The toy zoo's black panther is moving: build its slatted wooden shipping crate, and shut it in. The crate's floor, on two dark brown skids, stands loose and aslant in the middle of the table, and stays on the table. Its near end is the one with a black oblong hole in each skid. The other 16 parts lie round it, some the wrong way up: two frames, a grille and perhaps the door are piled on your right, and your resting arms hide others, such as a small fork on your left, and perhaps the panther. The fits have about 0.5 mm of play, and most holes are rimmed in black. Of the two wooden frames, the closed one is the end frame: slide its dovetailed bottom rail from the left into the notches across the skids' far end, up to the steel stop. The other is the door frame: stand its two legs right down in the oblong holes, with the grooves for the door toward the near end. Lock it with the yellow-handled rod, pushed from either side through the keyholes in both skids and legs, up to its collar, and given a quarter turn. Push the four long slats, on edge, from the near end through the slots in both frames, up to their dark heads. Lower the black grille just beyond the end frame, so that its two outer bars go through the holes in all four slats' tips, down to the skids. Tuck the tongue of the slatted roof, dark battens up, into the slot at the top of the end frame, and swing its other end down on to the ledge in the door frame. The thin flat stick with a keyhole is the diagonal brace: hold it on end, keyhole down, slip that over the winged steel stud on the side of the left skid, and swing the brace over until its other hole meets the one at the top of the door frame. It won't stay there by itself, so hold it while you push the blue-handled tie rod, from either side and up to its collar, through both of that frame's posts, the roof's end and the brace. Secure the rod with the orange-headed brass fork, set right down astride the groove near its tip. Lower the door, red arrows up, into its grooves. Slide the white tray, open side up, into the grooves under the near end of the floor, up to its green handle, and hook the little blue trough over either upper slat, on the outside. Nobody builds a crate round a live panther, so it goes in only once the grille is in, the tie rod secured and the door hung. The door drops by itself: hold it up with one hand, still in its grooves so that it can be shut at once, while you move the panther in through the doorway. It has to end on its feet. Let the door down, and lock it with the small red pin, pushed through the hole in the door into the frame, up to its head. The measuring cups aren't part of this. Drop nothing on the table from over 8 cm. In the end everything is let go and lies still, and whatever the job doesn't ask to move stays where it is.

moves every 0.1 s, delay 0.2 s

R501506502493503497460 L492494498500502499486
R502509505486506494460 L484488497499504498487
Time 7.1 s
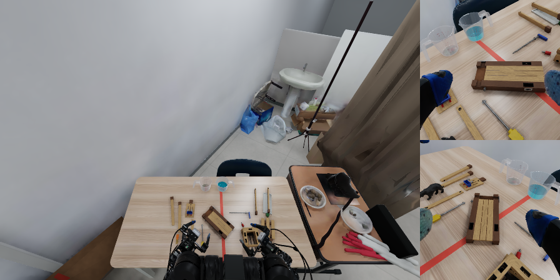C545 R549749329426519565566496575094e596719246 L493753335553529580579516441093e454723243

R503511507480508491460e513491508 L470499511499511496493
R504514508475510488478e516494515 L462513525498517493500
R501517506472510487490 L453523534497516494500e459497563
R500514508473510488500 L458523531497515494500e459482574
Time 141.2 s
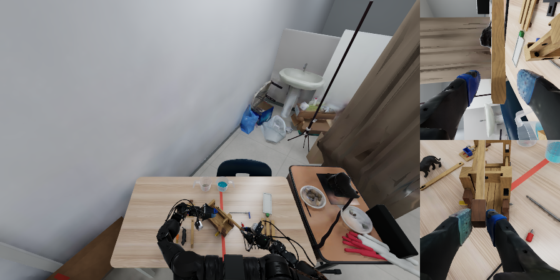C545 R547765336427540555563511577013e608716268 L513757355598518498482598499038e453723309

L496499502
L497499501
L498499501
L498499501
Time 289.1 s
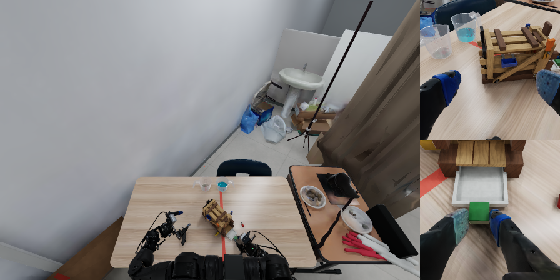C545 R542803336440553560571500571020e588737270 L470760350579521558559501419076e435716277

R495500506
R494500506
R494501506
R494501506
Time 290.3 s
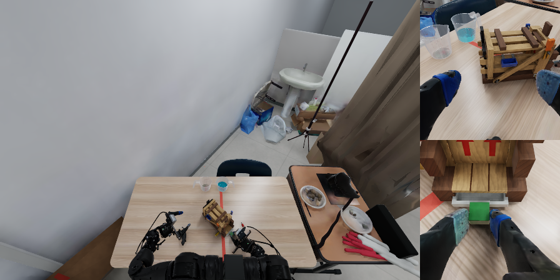C545 R536803342440553560571500571020e583740274 L470760350579521558559501419076e435716277

R498501503
hold
R500500500
hold
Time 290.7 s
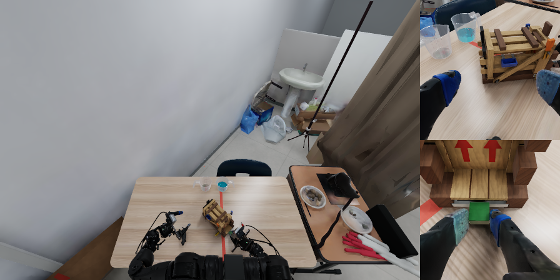C545 R535803343440553560571500571020e583740275 L470760350579521558559501419076e435716277

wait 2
R500499500500500500514
R500499500500500500511
R500500500500500500508
R502502499
R502502499
R502501500
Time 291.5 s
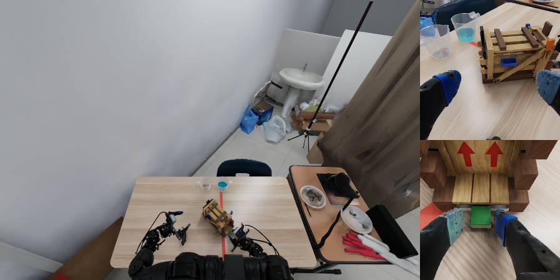C545 R534802344439552560570500571030e584739274 L470760350579521558559501419076e435716277

R502501499
hold
R509491492
R517481484
R520472482
R517467484
R509477492
R504492497
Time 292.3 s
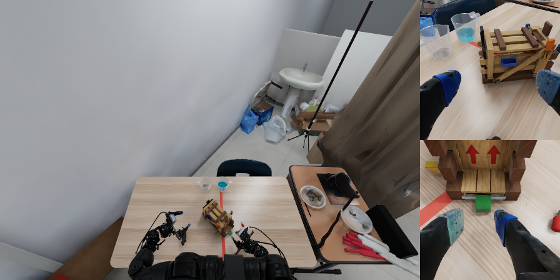C545 R540793338439552560570501571030e590736269 L470760350579521558559501419076e435716277

hold
hold
hold
L499507494498492501467
L497514489496485502467
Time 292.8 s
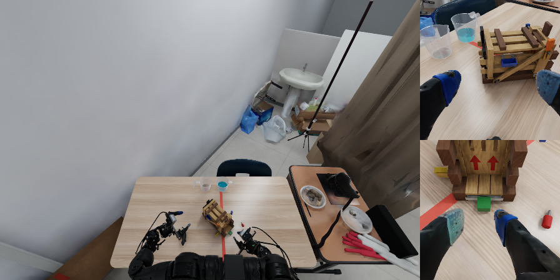C545 R541791337439552560570500571030e593733266 L470760350579521558559501419076e435715275

L498526477491478504480
L496528475490472504500
L499532470489472503500
L497531472490470503500
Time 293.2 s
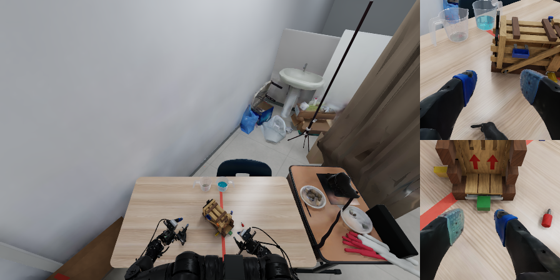C545 R541791337439552560570500571030e593733266 L467768344555530578582498443044e434713269

L497531473490469503500
L498531473490470502500
L498531477491472502500
L497533479491473502500
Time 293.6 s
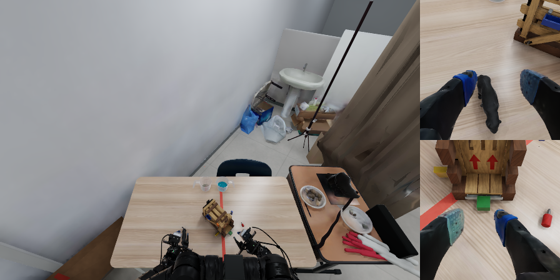C545 R541791337439552560570500571030e593733266 L464780334515542589599499483044e439717260

L498528492494483501500
L499523505497492500500
L498512508
L500504503
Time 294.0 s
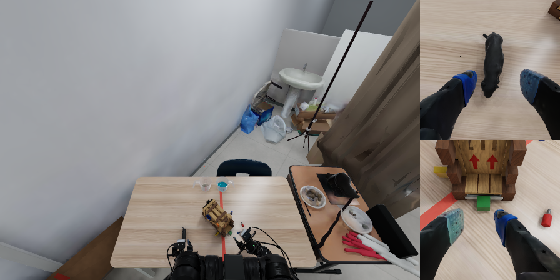C545 R541791337439552560570500571030e593733266 L463792329491551586600501509044e447725254

L501502499
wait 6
L500504503
L499508506
L499508507
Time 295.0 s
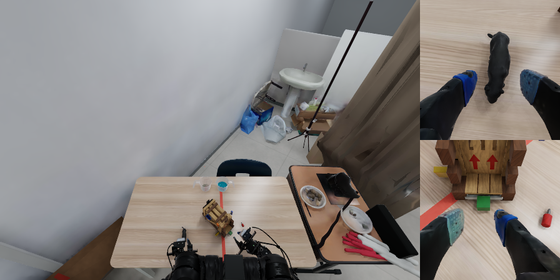C545 R541791337439552560570500571030e593733266 L462793330490551586599502511044e448727256

L499507506501500500500
L500504503
L500504502
L500504504
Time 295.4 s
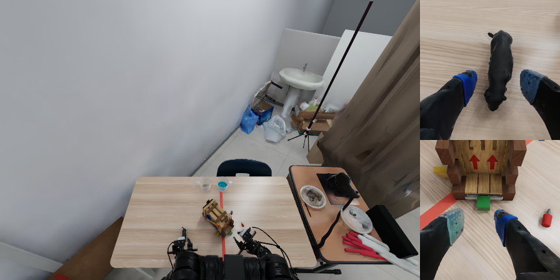C545 R541791337439552560570500571030e593733266 L462797332490551586599502511044e450730258

L500505505
L500505505
L500502503500500500460
L500500501501500500460
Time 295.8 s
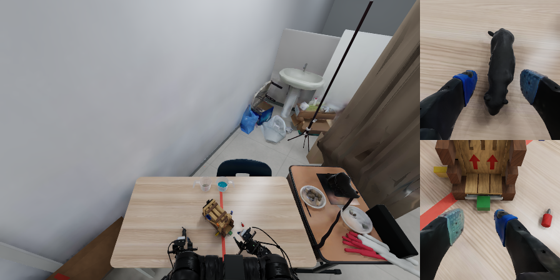C545 R541791337439552560570500571030e593733266 L462799334490551586599502511044e451731259

L500499500501500500470
L500500500500500499473
L500500500500500499473
L500499501500500500473
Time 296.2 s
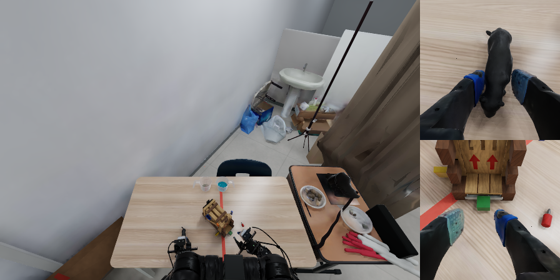C545 R541791337439552560570500571030e593733266 L462799334490550586599502511027e451732259

hold
hold
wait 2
R503491492505495499513 L501484500501501500490
R506482483510490497513 L503469499501502501490
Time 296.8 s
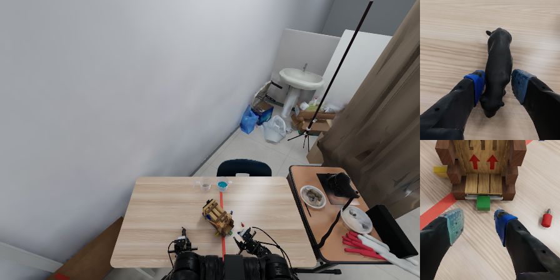C545 R541791337439552560570500571030e595732265 L462799334490550586599501511027e450730259

R511472474515484495507 L519461493505514505490
R512464469518480495500 L537460489509526507490
R514461476520478494500 L546465484510531508490
R513460484520478494500 L547470483510532509490
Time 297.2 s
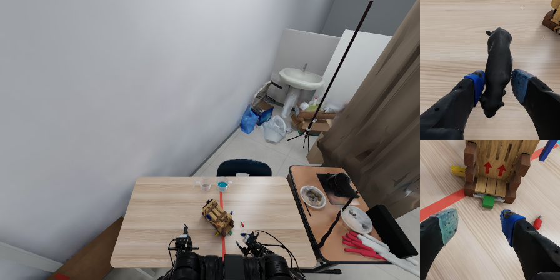C545 R546780328430544556554481582042e602723264 L470784334505543590599506492027e445724258

R514459499521478494500 L546474485510532509490e489486504
R514460509521477493500 L546476487510532509490e491490507
R506467518519480494500 L545480493509532509490
R498473524518483495500 L546482498510533509490
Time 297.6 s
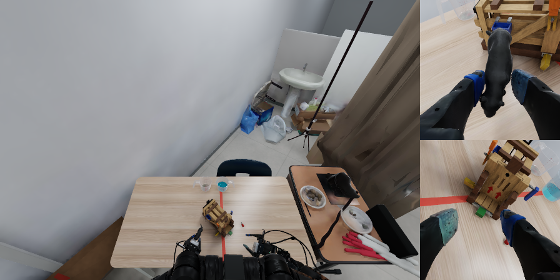C545 R551765325418537543524454585042e610712267 L489772329541532586584525451027e439719261

R489488518510491498500 L545484507512532508490
R483501513503498500500 L546488510511532509490
R486506503 L545491516512531509490
R495502502 L545493519512531508490
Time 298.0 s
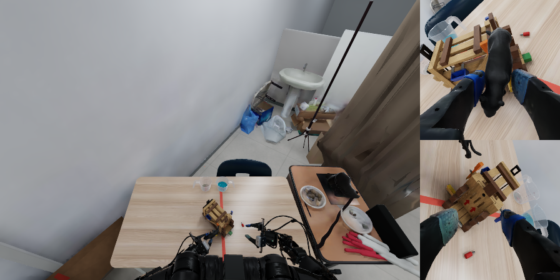C545 R548758332413534536509440580042e611711271 L508766330573529562548543423027e439721269

L542495520511529508490
L540494520511528508490
L531495515508521506490
L522497512506515504490
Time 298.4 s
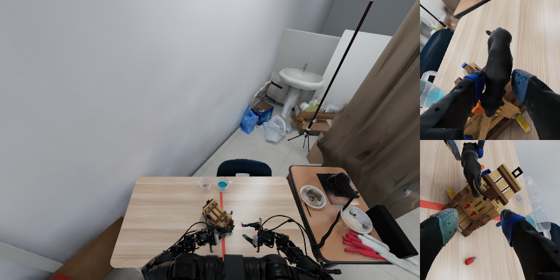C545 R547758333413534536510440579042e610714271 L526764337590532530506559419027e444729282

L511501504502508502490
L504501502
L500502499
hold
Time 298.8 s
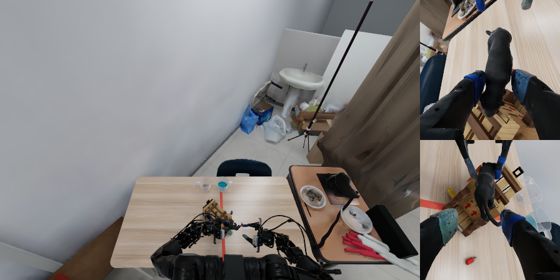C545 R547759333413534536509440580042e610714272 L532763340592534520494563423027e449731291

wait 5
R493502503
R487503505
R486503506501500499500
R489502505
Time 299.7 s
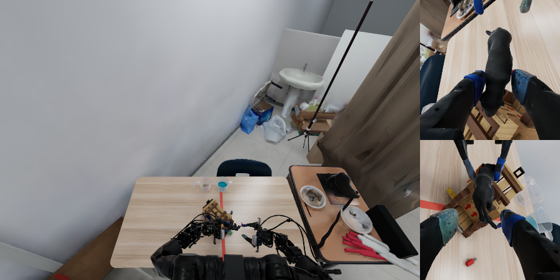C545 R544760334413534535509440580042e609716272 L532763340592534520494563422027e449731291

R491501503
R492501503
R493502503
R493502503
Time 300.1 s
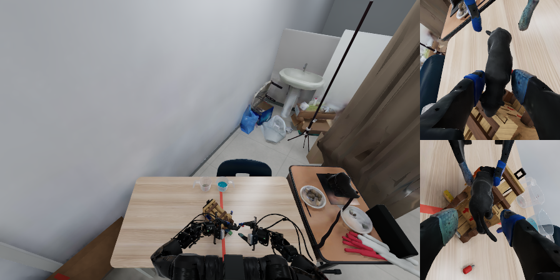C545 R541761335413535536508440579042e607720273 L532763340592534520494563422027e449731291

R493502502
R495502502
R498501501500500500460
R500500501500500500460
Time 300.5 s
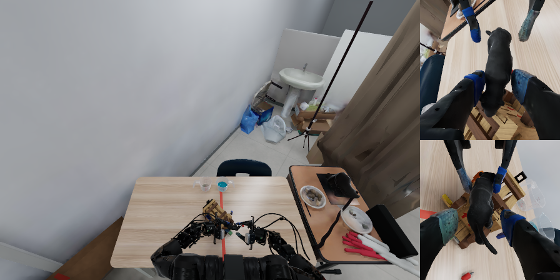C545 R538761336413534536508439579042e605722274 L532763340592534520494563422027e449731291

R501500500500500500473
R501500500500500500475
R501500500500500500475
R501500500500500500475
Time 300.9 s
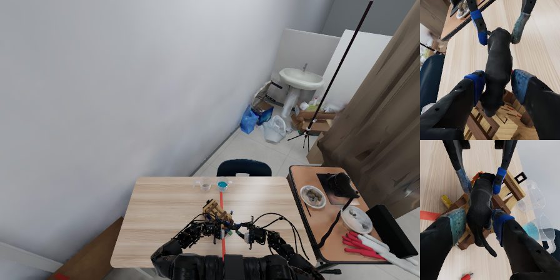C545 R538761336413534535508440579026e605722274 L532763340592534520494563422027e449731291

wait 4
L500500500500500500520
L500500500500500500520
L500500500500500500516
hold
hold
hold
